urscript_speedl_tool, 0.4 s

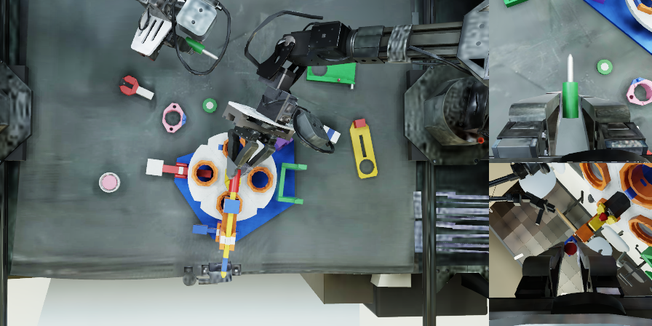R 25 691 5, -40 25 -88, 66 75 -9, 16. L -56 740 237, 44 86 -27, -49 -2 -87, 15. Camera 852, 6 100 3, 100 -6 0

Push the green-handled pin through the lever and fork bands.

speedl(in_tool([0.001, 0.000, -0.002, 0.00, 0.00, 0.00]), a=5) # right
rq_move(255) # right
speedl(in_tool([0.101, 0.065, -0.064, 0.04, 0.20, -0.12]), a=5) # left
rq_move(255) # left
